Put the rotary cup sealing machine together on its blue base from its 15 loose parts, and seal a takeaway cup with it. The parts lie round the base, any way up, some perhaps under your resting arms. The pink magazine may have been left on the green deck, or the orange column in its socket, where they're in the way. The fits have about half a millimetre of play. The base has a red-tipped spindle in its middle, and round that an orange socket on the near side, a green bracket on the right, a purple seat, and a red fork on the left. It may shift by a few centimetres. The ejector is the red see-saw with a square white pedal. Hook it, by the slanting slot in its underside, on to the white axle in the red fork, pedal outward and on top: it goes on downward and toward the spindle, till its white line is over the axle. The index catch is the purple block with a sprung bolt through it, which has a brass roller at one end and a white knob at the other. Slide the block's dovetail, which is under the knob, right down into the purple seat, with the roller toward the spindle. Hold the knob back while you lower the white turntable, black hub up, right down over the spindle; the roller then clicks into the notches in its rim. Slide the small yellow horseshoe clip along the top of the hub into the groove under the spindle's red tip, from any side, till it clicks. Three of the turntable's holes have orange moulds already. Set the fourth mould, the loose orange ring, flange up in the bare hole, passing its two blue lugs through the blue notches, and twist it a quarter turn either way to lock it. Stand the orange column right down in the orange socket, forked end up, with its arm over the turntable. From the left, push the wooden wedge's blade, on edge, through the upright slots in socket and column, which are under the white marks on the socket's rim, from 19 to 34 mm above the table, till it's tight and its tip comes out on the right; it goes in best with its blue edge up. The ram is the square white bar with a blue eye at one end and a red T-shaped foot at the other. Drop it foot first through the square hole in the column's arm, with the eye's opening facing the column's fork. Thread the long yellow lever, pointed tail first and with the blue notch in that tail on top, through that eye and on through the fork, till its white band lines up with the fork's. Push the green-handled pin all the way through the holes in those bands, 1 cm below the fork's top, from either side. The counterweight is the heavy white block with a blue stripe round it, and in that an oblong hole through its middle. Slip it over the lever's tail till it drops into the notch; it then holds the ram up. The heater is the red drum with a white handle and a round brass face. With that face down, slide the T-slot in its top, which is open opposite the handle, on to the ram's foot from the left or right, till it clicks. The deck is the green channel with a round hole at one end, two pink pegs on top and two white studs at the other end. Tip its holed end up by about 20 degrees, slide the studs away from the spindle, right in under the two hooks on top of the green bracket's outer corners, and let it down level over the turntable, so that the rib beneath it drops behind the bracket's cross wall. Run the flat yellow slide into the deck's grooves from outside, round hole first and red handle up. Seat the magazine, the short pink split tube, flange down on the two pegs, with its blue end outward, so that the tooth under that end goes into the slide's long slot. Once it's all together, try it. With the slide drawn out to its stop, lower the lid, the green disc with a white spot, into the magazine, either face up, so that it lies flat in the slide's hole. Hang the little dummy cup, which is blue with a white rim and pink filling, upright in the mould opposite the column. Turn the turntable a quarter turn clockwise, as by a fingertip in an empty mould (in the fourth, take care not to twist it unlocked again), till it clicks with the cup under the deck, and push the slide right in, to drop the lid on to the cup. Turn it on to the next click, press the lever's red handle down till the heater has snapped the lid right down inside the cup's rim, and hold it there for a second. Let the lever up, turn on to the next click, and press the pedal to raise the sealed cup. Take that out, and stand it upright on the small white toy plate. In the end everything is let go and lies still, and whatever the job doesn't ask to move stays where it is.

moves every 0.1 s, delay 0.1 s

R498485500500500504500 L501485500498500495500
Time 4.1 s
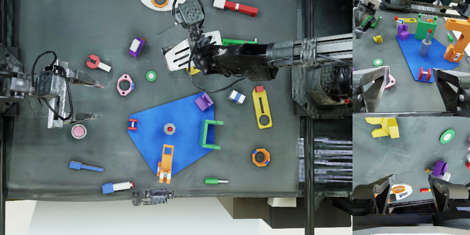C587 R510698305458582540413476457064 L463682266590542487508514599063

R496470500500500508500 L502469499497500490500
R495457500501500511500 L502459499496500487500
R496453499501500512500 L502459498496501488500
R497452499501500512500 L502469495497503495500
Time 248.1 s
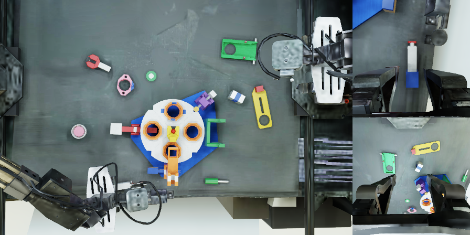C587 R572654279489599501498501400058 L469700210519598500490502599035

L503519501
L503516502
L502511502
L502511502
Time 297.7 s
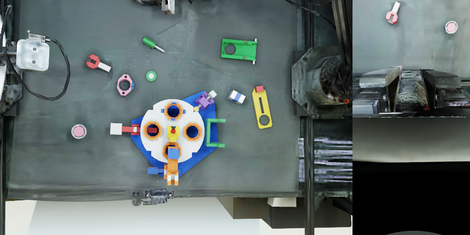C587 R480708345404529497503499400037 L429654280508600498502502600026

R495493498
R496493499
R496493499
R496493499
R496493499
R496493499
R496494499
R497495499
R498496499
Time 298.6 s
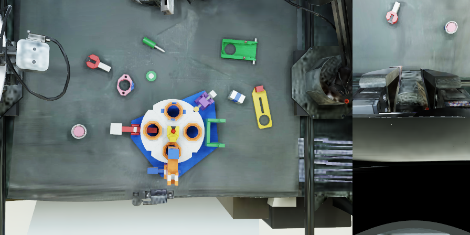C587 R479707345404528496503498400037 L429654280508600498502502600026

R499496501
R499497500
R499497500
R499497501
R500497501
R500498501
R500498501
R500498501
R500498501
R500498501
R500498501
R493500501
R487503500
R484506499
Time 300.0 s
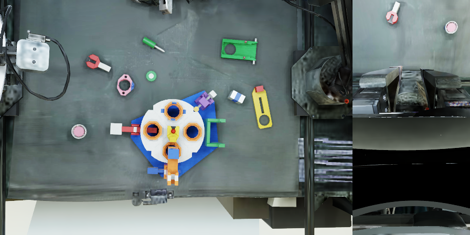C587 R478705345404527497503499400037 L429654280508600498502502600026

R485512497
R489513498
R494512500
R495511500
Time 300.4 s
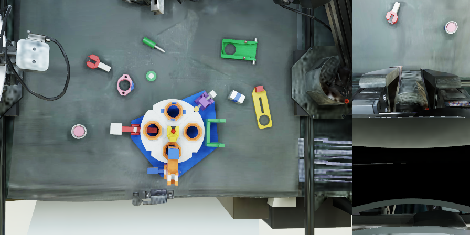C587 R472706344404526496504500400037 L429654280508600498502502600026

R495511500
R494511499
R493511497
R493511497
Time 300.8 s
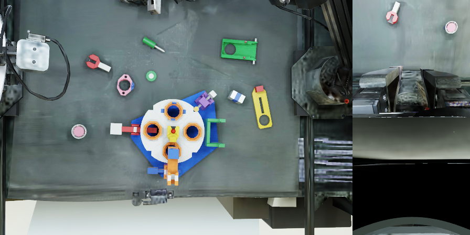C587 R470706345404526497503500400037 L429654280508600498502502600026

R496511498
R500510500
R501509500
R502509500
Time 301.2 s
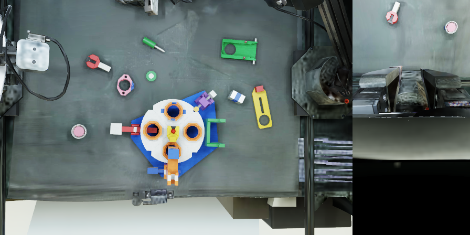C587 R469707344404526496504500400037 L429654280508600498502502600026

R501508500
R502509500
R501508500
R502509500
R501508500
R502509500
R501508500
R501508500
R501509500
R502509499
R502508500
R501507500
R501507500
R502506500
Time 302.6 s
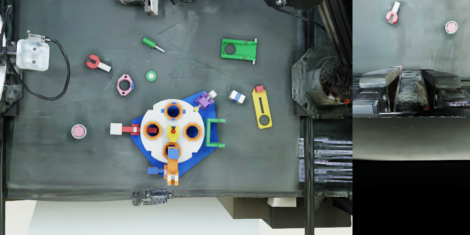C587 R469707344404527497503499400037 L429654280508600498502502600026

R501505500
R501505500
R501505500
R501505499
R501505499
R501505499
R501505499
R501505500
R501504499
hold
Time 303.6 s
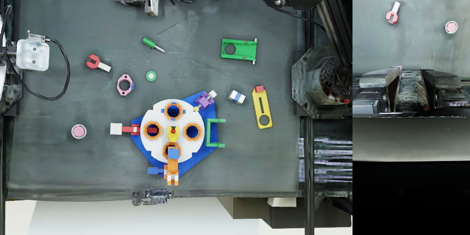C587 R469709344404527497503499400037 L429654280508600498502502600026

hold
R501501500501499500462
R501501500501499500462
R501501500500500499477
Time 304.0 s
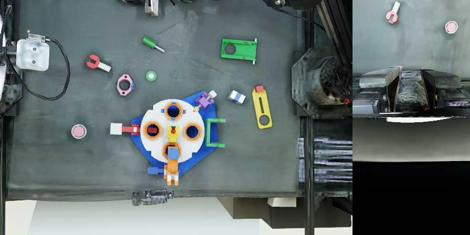C587 R469709344404527496503499400020 L429654280508600498502502600026

R500500499500500500484
R500501500500500500484
R501501500500500500485
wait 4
R500486502500501500490
R500472503499502500490
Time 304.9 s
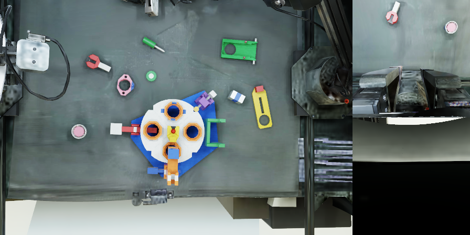C587 R469709344404527496503499400016 L429654280508600498502502600026

R499463511496507500490
R499462518494511501490
R500467524491515501490
R500470527489518501490
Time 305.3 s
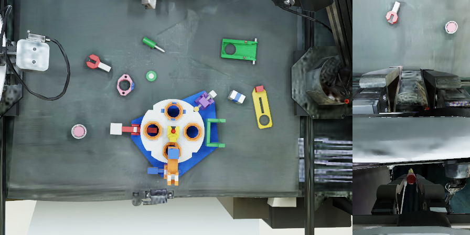C587 R468700349404528504494493400016 L429654280508600498502502600026

R502472528487519501490
R503472526487518502490
R503472524487518502490
R504471524487518503490
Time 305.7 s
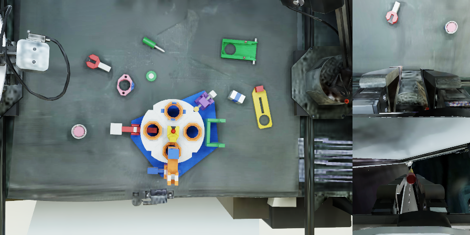C587 R470694358407530520472477407016 L429654280508600498502502600026

R505471523486517504490
R504471520486516504490
R505471519486516505490
R506469518487516505490
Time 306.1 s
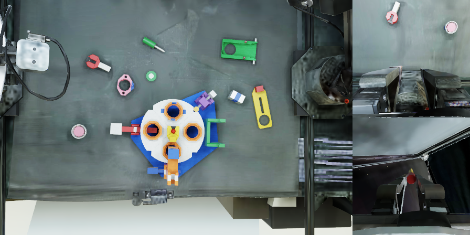C587 R472690365412533534454460421016 L429654280508600498502502600026

R506469516486516505490
R506470515486515506490
R506471512486514506490
R507472510486514506490
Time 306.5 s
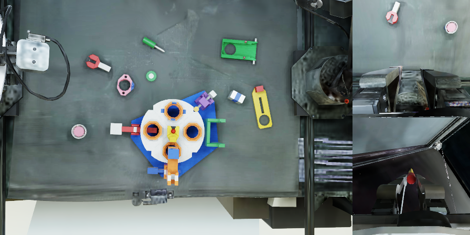C587 R476685371419538544442444440016 L429654280508600498502502600026

R507472509486514506490
R508472508485514507490
R507473505484513507490
R507474503485513507490
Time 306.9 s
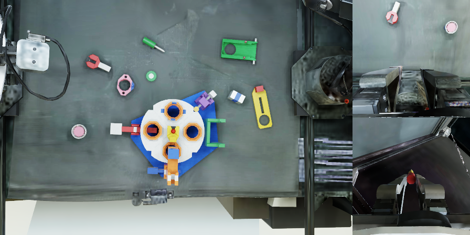C587 R480681374425543550437431465016 L429654280508600498502502600026

R507474501485512506490
R507475499485512507490
R507475498484512507490
R506475496485511506490
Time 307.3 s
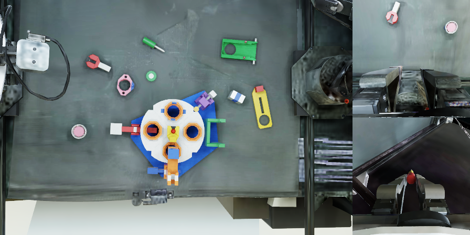C587 R483677374431550552438422492016 L429654280508600498502502600026

R506476494484510506490
R506477493484510506490
R505476491484510507490
R505477490484510507490
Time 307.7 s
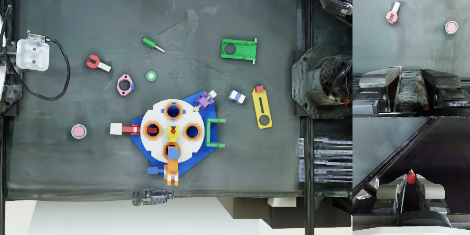C587 R487674371435558549445420522016 L429654280508600498502502600026

R505476488483509507490
R504476487483508506490
R504476485483508506490
R504477483483508506490
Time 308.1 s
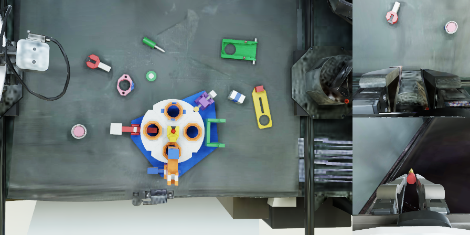C587 R489671367437564544453424544016 L429654280508600498502502600026

R504477481482508506490
R503479480482507506490
R502483478482506505490
R502487478481506504490
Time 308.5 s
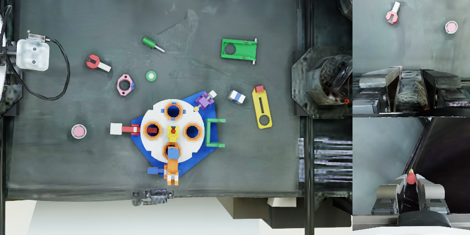C587 R491667360437570534463435566016 L429654280508600498502502600026

R502494477481506502490
R502497476481505501490
R501500477482504501490
R501499480484503501490
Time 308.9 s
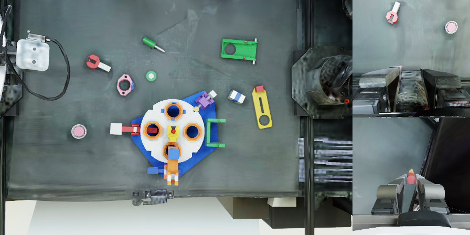C587 R492668351438576519471456585016 L429654280508600498502502600026

R501497483487503500490
R501496490493502500490
R501495492495501500490
R500494491495500501490
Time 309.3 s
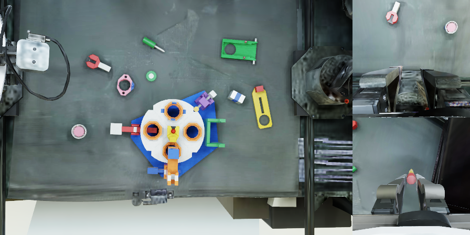C587 R492669346439579512474467591016 L429654280508600498502502600026

R501495490494501500490
R500496490494501500490
R501496491494501500490
R500496491494501500490
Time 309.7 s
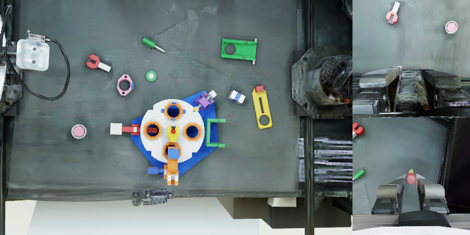C587 R492669343440579506476475594016 L429654280508600498502502600026

R500495494496500500490
R501495496
R500495499
R500495500
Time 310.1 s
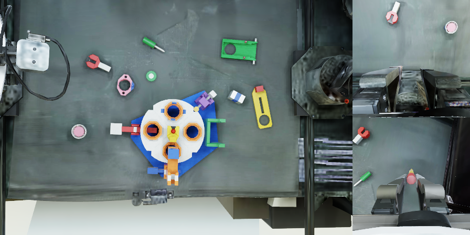C587 R493670341440580503477479595016 L429654280508600498502502600026

R500494500
R500495500
R500494500
R500495501
R500494501
R500495501
R500494501
R500495501
R500495501
R500495500
R501496490493502500490
R502497480485503499490
R503496473480503499490
R503496470479503498490
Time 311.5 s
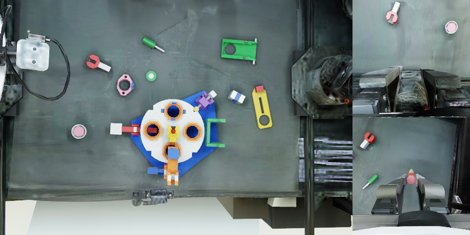C587 R493670337440580495480490597016 L429654280508600498502502600026

R503495470479503498490
R504494469478503497490
R504492468478502497490
R504491467478502497490
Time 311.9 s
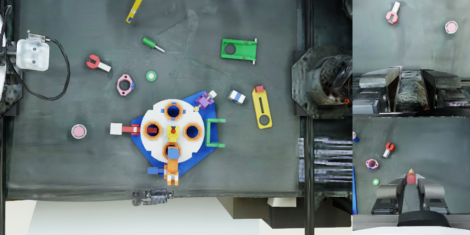C587 R494668327442578477485517597016 L429654280508600498502502600026

R505489467478501497490
R505488466477501496490
R507487467477500495490
R507485467477500496490
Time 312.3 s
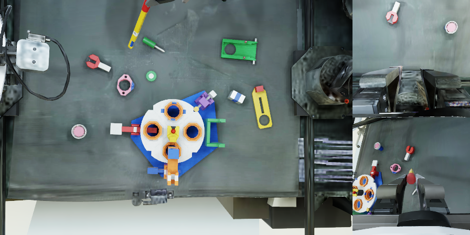C587 R495665316444572459489542590016 L429654280508600498502502600026

R507483467477499496490
R507481468477499495490
R509479468477498495490
R509478469477498495490
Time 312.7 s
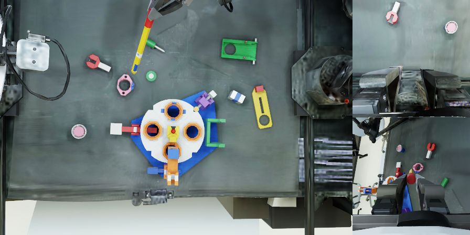C587 R496659306447561441492565575016 L429654280508600498502502600026

R510476470477497495490
R510475470476496495490
R512473472476495495490
R513471473476495494490
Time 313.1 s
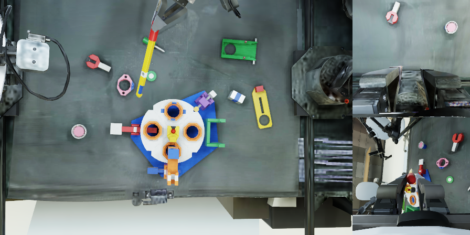C587 R499651297451546426494583555016 L429654280508600498502502600026

R514470475477494494490
R515469476477493495490
R517468479477492495490
R518467480477491495490
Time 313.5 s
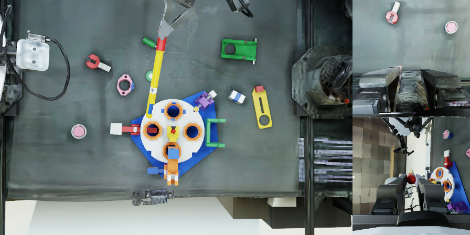C587 R503640290458527413497595531016 L429654280508600498502502600026

R518470483479491495490
R517474486480491495490
R512491491484493496490
R507507495488494497490
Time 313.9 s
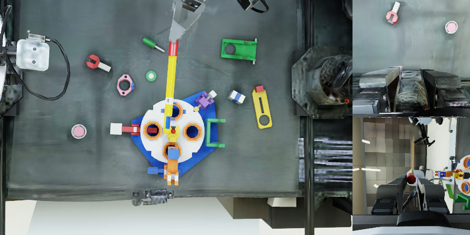C587 R507630286466508406499600508016 L429654280508600498502502600026

R502526499492496497490
R499538500495498498490
R499530500497499498490
R499532500498499498490
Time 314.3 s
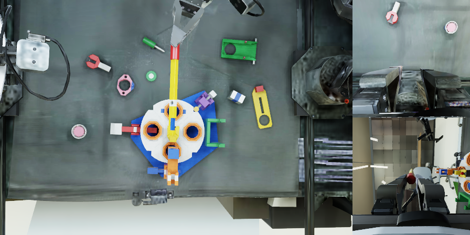C587 R508639286469501405500600501016 L429654280508600498502502600026

R500537499
R501533498498499498490
R502534498498499497490
R503538498498498498490
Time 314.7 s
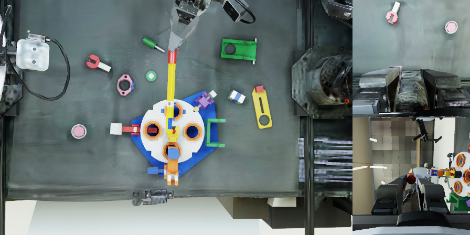C587 R507649286469501405500600501016 L429654280508600498502502600026

R503532498498498498490
R505532497498498498490
R506531496
R506531495498499498490
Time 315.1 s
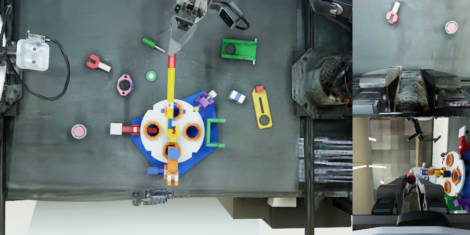C587 R507658286469501405499600501016 L429654280508600498502502600026

R505521496498499497490
R506518496498499498490
R506517496
R506517496498498498490
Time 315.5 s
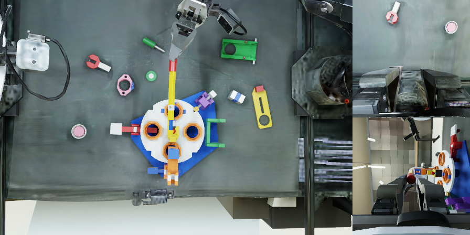C587 R508666285469501405500600501016 L429654280508600498502502600026

R506514496498498498490
R506512496498498498490
R505511496498498498490
R505511496498498498490
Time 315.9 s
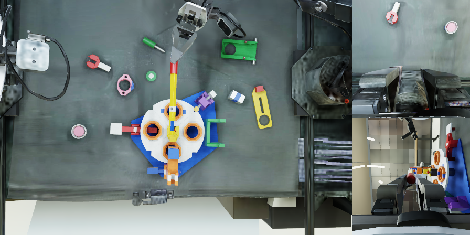C587 R509670285469501405500600501016 L429654280508600498502502600026

R505511496498499498490
R505510496
R505507497498499498490
R505504497498498498490
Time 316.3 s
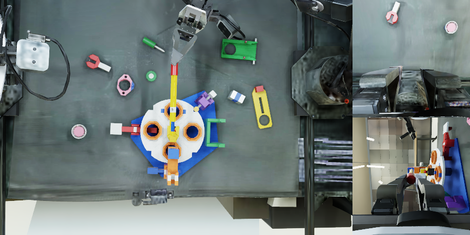C587 R509673284469501405500600501016 L429654280508600498502502600026

R504502497498498498490
R504502497
R504502497
R504501497
R504501497
R503502497
R502501499
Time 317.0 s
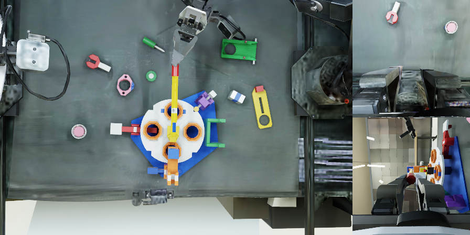C587 R510673284471501404501600500016 L429654280508600498502502600026

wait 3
R501500498
R501499495
R500499494
R500498493
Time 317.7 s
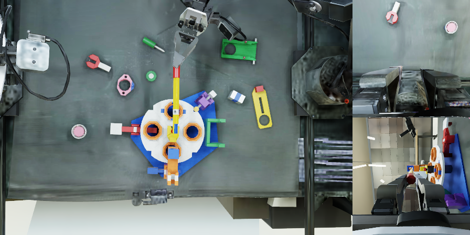C587 R511674283471500404502600499016 L429654280508600498502502600026

R499497493
R499495494
R499495496
R499495498
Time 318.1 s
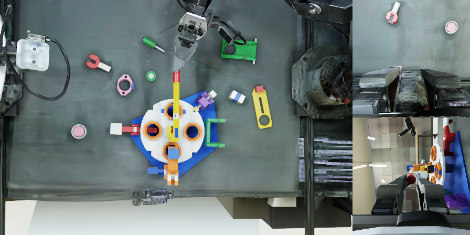C587 R511674280472500404503600499016 L429654280508600498502502600026

R499495500
R499495500
R499495500
R499495500
R499495500
R499495500
R499496500
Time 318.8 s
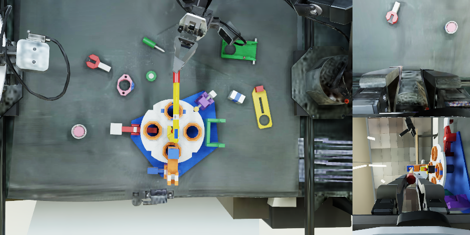C587 R510673280471500404503600499016 L429654280508600498502502600026

hold
hold
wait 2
R500500499499501501490
R499499497
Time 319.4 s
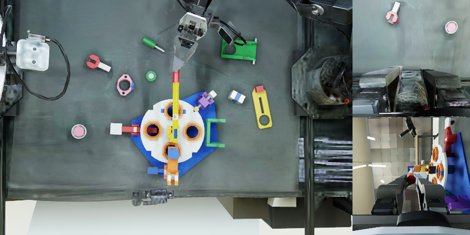C587 R510673280471500404502600499016 L429654280508600498502502600026

R499499496
R499498495
R499499495
R499500495
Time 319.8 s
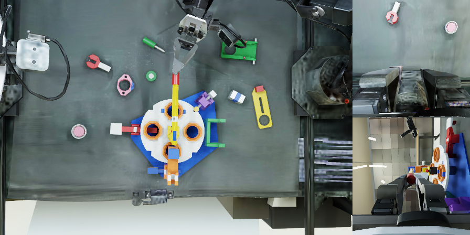C587 R510672279470499405502600499016 L429654280508600498502502600026

R499500495
R500500495
R500500494
R500500494
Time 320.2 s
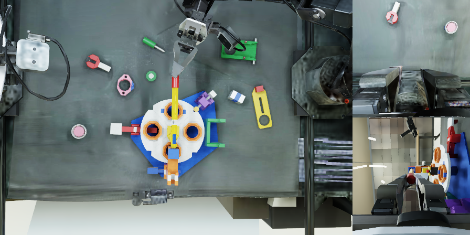C587 R510672277470499405502600499016 L429654280508600498502502600026

R499500493
R499500492
R499500491
R500501493
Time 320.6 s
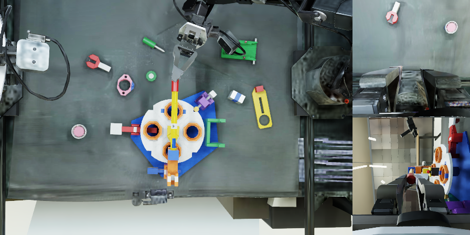C587 R510672275470499405501600499016 L429654280508600498502502600026

R500501494
R500501494
R500501494
R500502495
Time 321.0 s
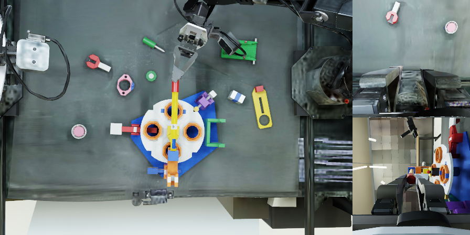C587 R510672275469499405501600499016 L429654280508600498502502600026

R499501495
R500501495
R500501495
R500501495
R500501495
R500501495
R500501495
R500501495
R500501495
R500501496
R500501496
R500501496
R500501496
R500501496
R500501493
R500501491
R500501491
R501501493
R502500496
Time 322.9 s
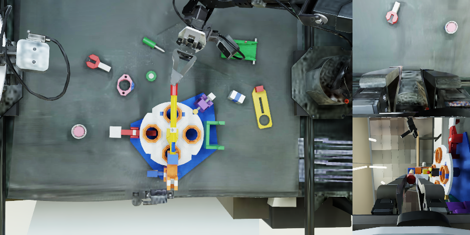C587 R509672272469499405501600498016 L429654280508600498502502600026

R503500498
R502500499
R502500498
R502500499
R502500499
R503500498
R503500498
R502500499
R502500499
R502500499
hold
R501500505
R500500511500500500490
R499501517
R498502523
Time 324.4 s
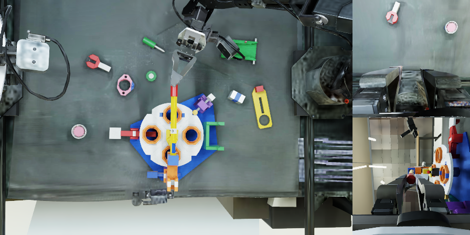C587 R509672272470499405501600499016 L429654280508600498502502600026

R498502526499500499490
R499502528
R498502528
R498501526499503500490
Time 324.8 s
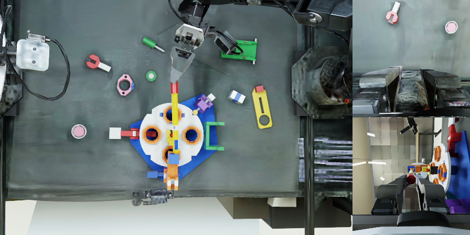C587 R509673274474499403501600499016 L429654280508600498502502600026

R497500521499504500490
R497500516499505499490
R497499513500505499490
R497499512499505499490
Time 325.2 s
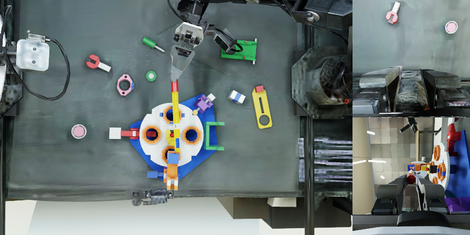C587 R509673275475499403501600499016 L429654280508600498502502600026

R498498513499505500490
R498498514499505500490
R498498515500505500490
R498497515500505500490
